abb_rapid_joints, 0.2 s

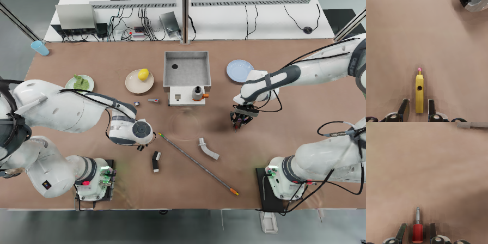R joints -13 23 36 -143 10 133 -148, 262 -311 18, -56 14 -81, 26 97 -1, 27. L joints -47 6 -13 -162 35 158 -159, 166 254 16, 8 19 -98, 91 -41 0, 22. Camera -54 20 937, 35 1 -94, -1 -100 -1
T_ROB_R: MoveAbsJ [-13.4,22.7,36.0,-142.9,10.1,132.7,-148.4], vmax, fine, tool0;
T_ROB_R: g_MoveTo 26.9;
T_ROB_L: MoveAbsJ [-47.1,6.4,-12.9,-161.5,34.6,158.0,-158.6], vmax, fine, tool0;
T_ROB_L: g_MoveTo 22.4;

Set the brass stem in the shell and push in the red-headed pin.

T_ROB_R: MoveAbsJ [-14.3,22.5,36.3,-143.0,10.1,132.6,-149.6], vmax, fine, tool0;
T_ROB_R: g_MoveTo 27.2;
T_ROB_L: g_MoveTo 22.2;
